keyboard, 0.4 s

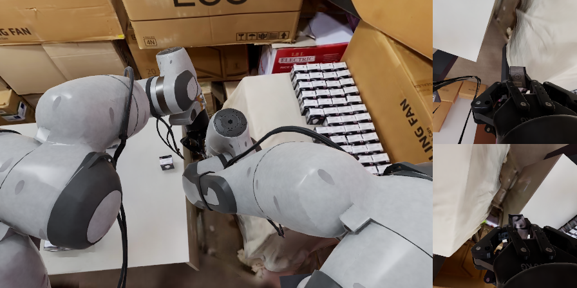R -3 849 346, -9 98 15, -83 1 -55, 32. L -24 851 378, 27 86 -43, 84 1 55, 32. Camera 1136, 0 90 43, 100 0 0

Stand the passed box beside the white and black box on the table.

R> z25 L> r1 x32
